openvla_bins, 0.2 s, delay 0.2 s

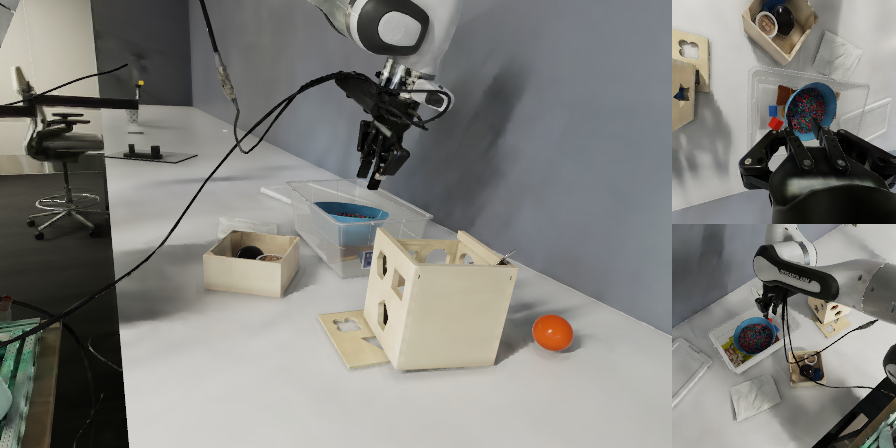R 62 -86 873, -29 82 49, -43 -57 70, 38. Camera 356, 5 -95 -31

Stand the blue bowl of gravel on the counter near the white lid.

130 129 124 129 132 130 111
